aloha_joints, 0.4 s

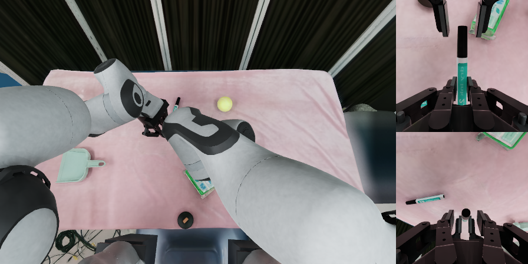R joints 19 3 19 -144 88 166 25, 426 50 158, 26 52 -82, -90 44 0, 36. L joints 2 11 -9 -134 -30 132 87, 461 124 124, -19 -38 -90, -90 44 0, 15. Camera 163 -14 881, 37 1 -93, 5 -100 1
[0.043, 0.198, -0.161, -2.332, -0.520, 2.296, 1.518, 0.18, 0.325, 0.053, 0.337, -2.520, 1.537, 2.904, 0.432, 0.42]

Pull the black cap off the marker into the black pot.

[0.042, 0.197, -0.160, -2.332, -0.520, 2.295, 1.517, 0.00, 0.324, 0.079, 0.342, -2.502, 1.549, 2.910, 0.418, 0.00]
